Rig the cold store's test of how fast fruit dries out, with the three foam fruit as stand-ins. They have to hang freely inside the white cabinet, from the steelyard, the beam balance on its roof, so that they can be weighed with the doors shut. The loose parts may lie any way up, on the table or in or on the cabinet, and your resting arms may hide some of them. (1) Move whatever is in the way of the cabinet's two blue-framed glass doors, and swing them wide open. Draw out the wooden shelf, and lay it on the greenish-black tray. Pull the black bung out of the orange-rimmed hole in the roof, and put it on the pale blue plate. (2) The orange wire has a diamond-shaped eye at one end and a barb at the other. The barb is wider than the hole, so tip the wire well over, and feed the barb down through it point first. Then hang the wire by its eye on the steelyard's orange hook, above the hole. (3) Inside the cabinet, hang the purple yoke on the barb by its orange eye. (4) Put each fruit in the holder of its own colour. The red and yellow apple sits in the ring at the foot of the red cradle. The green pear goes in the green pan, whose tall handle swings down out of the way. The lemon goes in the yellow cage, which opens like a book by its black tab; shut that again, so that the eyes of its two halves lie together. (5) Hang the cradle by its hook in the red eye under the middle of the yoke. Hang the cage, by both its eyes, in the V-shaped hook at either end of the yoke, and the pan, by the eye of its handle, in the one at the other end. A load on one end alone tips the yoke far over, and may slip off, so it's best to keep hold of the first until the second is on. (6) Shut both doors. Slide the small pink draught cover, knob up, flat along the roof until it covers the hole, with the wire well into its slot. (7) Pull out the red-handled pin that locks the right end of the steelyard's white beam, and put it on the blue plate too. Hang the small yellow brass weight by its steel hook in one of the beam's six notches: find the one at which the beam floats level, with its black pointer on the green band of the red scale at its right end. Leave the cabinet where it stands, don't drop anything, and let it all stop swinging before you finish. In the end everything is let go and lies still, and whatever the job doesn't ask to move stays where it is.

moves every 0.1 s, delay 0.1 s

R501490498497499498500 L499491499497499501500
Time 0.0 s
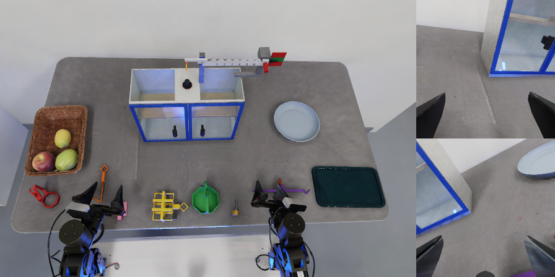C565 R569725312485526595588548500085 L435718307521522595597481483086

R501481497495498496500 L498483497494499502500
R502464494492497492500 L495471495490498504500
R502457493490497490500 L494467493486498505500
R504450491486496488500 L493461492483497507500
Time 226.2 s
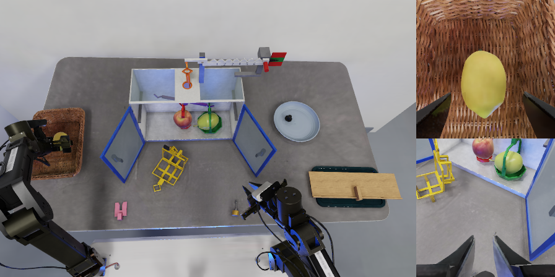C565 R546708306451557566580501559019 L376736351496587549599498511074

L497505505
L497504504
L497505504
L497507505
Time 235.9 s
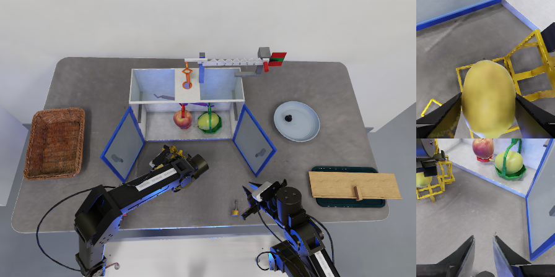C565 R546708306451557566580501559019 L478736326464584542568493573051

L502511501
L501508500
L501508499
L501509499
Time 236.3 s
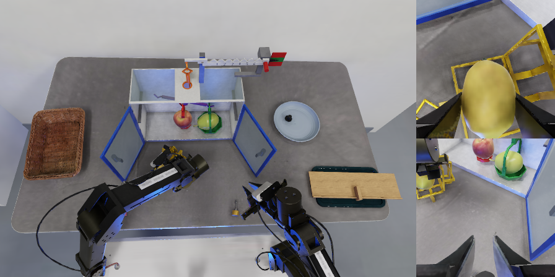C565 R546708306451557566580501559019 L479738327465584542568492573051

L501511500
L501509500
L501506499
L501504498
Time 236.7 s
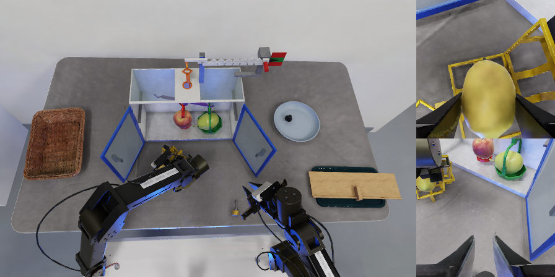C565 R546708306451557566580501559019 L479740327465584542567492573051

L500503498
L500503498
L500503498
L500503498
L500503498
L500502499
hold
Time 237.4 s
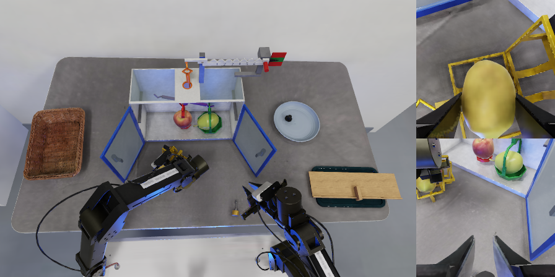C565 R546708306451557566580501559019 L479741327465584541568492573051

hold
hold
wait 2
L500500500500500500515
L500500500500500500515
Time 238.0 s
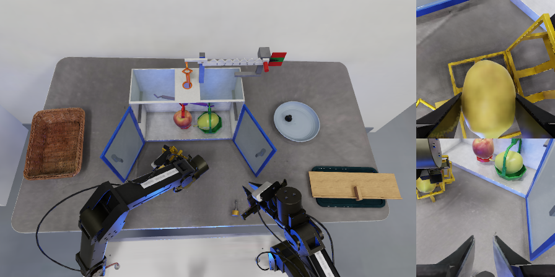C565 R546708306451557566580501559019 L479741327465584541568493573052

L500500500500500500510
hold
hold
hold
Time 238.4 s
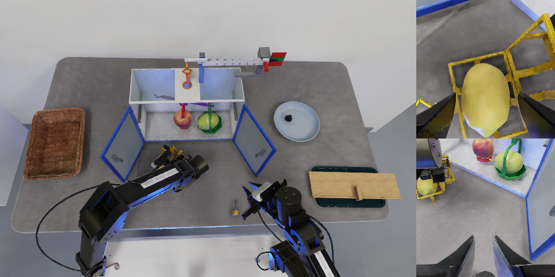C565 R546708306451557566580501559019 L479741327465584541568493573064

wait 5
R492503506501498500494 L502495497
R483505512501496500494 L504490494
R473507522501495500491 L507482490
R467507529502495501494 L508476488
